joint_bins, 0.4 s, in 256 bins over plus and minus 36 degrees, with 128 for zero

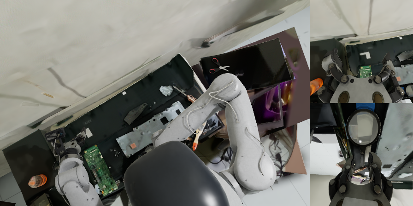R joints -4 -63 -29 -119 -25 11 68, 212 -73 28, -1 0 -100, 100 1 -1, 39. L joints 90 -84 -94 -126 78 -6 -63, 453 255 176, 79 -10 -60, -12 -99 0, 121. Camera 172 -7 1251, 20 -11 -97, -49 -87 0

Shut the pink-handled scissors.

161 154 150 96 159 116 151 112 128 128 128 128 128 128 128 255
